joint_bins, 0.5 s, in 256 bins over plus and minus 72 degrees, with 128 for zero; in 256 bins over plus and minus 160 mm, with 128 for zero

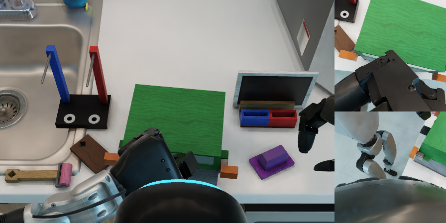R joints -19 -66 -9 -21 -2 28 61, 256 -194 144, -31 58 -75, 90 44 -3, 26, tips -43 67 121, -38 99 115, -61 44 48. L joints -31 59 -46 -48 68 8 -18, 257 35 110, 49 -6 -87, 13 -98 14, 38, tips 40 64 123, 42 108 118, 60 45 48. Camera -114 -2 757, 59 3 -81, 4 -100 -2

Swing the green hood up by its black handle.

128 128 128 128 128 128 128 85 128 128 128 128 128 128 128 128 128 132 125 122 133 152 117 140 113 128 128 128 128 128 128 128 128 128
